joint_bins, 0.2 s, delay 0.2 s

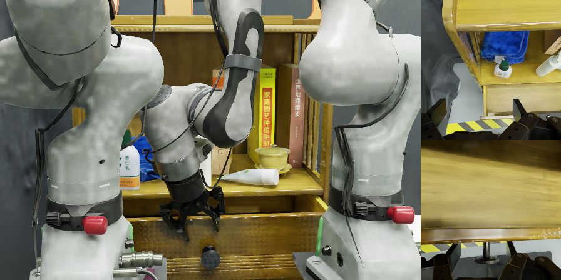R joints 21 24 25 -147 -77 145 114, 285 24 -36, 30 -27 -91, -1 -96 28, 64. L joints 4 -64 5 -161 1 126 9, 351 274 391, 49 0 -87, -5 -100 -2, 88. Camera -813 103 416, 97 -9 -22, -9 -100 0

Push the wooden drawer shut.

127 132 122 137 118 128 128 184 128 128 128 128 128 128 128 255
